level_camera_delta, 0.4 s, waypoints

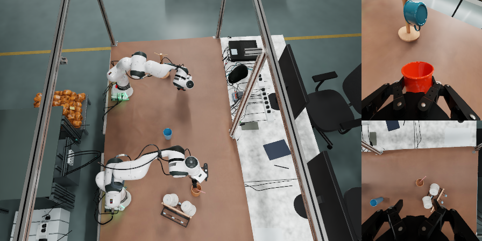R 92 1779 482, 11 99 2, 5 2 -100, 89. L 14 2189 1513, -18 82 54, 85 -15 50, 72. Camera 2271, 0 89 46, 100 0 0

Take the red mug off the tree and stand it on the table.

R500500500 L385503389552496539460
